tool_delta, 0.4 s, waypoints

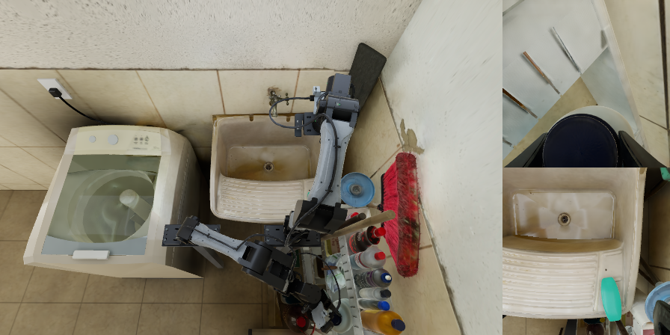R 205 652 474, -1 90 44, 100 1 1, 98. L 308 1050 -75, 77 33 -55, -64 40 -66, 44. Camera 1139, 1 89 46, 100 -1 0

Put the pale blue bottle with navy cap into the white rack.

R500500500 L490497521518495477456
